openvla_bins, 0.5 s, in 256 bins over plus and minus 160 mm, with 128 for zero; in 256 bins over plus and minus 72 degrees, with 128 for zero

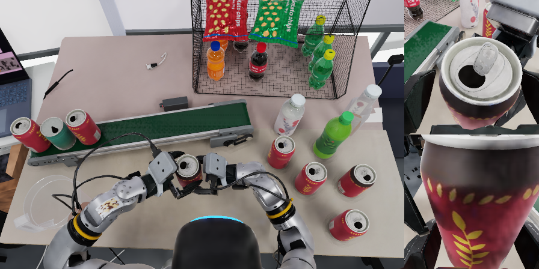R -36 105 759, -96 5 28, 7 -91 41, 66. L -32 82 713, 78 -28 55, 54 75 -38, 81. Camera 853, -4 -47 -88

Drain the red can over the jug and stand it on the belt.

128 128 128 128 128 128 155 128 127 129 128 128 128 157
